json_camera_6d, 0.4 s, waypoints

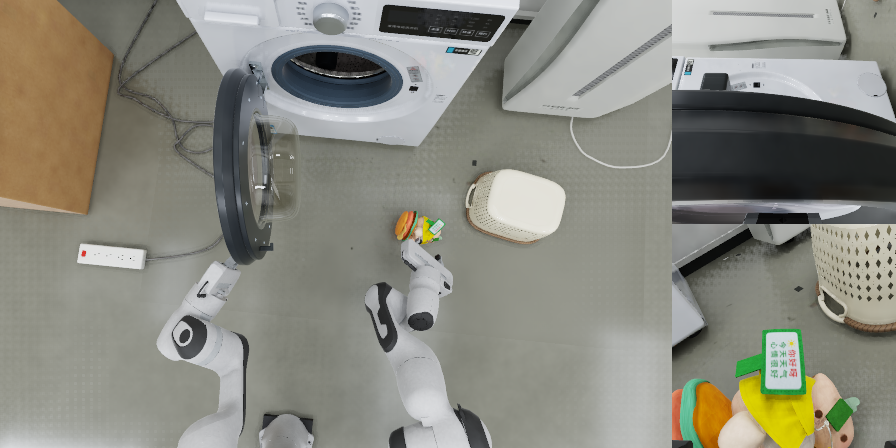R 298 84 1290, 24 -65 73, 75 60 29, 78. L -251 79 1022, 56 -81 16, -5 16 99, 0. Camera 1452, 0 -10 -99
{"right": {"position": [0.298, 0.084, 1.290], "rotation": [0.619, -0.473, -0.627, 0.747, 0.600, 0.286], "gripper": 0.078}, "left": {"position": [-0.251, 0.079, 1.022], "rotation": [0.828, 0.559, -0.051, -0.050, 0.164, 0.985], "gripper": 0.000}}

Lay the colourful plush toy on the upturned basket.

{"right": {"position": [0.332, 0.032, 1.308], "rotation": [0.616, -0.477, -0.627, 0.753, 0.590, 0.291], "gripper": 0.078}, "left": {"position": [-0.251, 0.079, 1.022], "rotation": [0.827, 0.560, -0.053, -0.048, 0.164, 0.985], "gripper": 0.000}}
